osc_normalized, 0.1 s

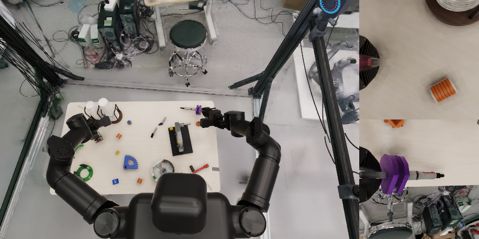R 617 -158 39, 63 43 -65, 71 0 70, 10. L 446 503 4, -1 0 -100, -89 -46 1, 10. Camera 48 -5 1288, 38 0 -93, 0 -100 -1

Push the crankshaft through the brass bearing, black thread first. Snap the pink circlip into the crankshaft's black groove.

[-0.030, -0.006, 0.085, 0.021, -0.051, 0.035, 1.00, -0.023, -0.090, 0.015, -0.019, -0.009, -0.035, 1.00]
